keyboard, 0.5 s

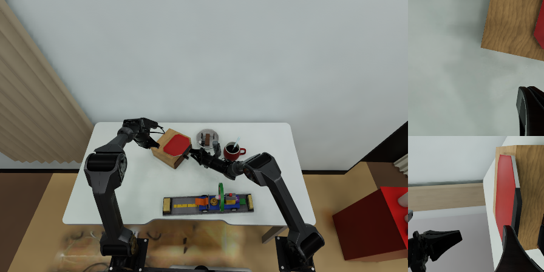R -66 938 544, -81 19 55, 16 98 -10, 26. L -271 878 550, 5 98 21, 92 4 -39, 0. Camera 1065, -1 82 57, 100 1 0

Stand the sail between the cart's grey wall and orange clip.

R> a21 f3 w16 x1
